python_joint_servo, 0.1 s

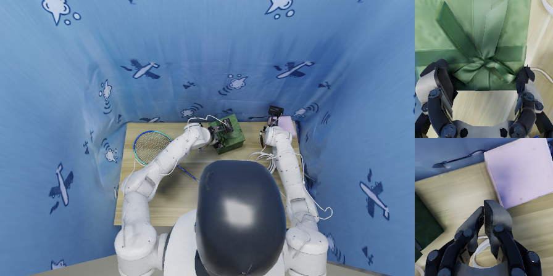R joints -54 -67 70 -89 -72 31 75, 566 -280 144, 58 -13 -81, -22 -98 -1, 0. L joints 35 -73 -34 -77 51 -25 -55, 513 -13 132, 31 -49 -81, -93 -35 -14, 88. Camera 54 39 1244, 38 1 -92, 2 -100 -1
right.servo_j([-0.936, -1.177, 1.213, -1.561, -1.255, 0.543, 1.317])
right.gripper.move(0.000)
left.servo_j([0.608, -1.278, -0.594, -1.344, 0.889, -0.439, -0.964])
left.gripper.move(0.088)

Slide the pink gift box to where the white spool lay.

left.servo_j([0.587, -1.307, -0.592, -1.298, 0.880, -0.442, -0.985])
left.gripper.move(0.047)
